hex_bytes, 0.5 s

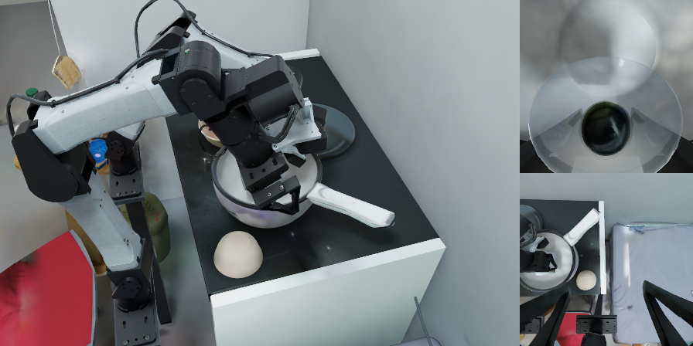R 37 535 517, 46 88 12, 27 -1 -96, 98. L -9 765 767, -27 96 -8, 29 0 -96, 68. Camera 852, 0 70 71, 100 -1 0

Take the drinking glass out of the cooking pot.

8008008008008008000007D954549352CA568B35CF
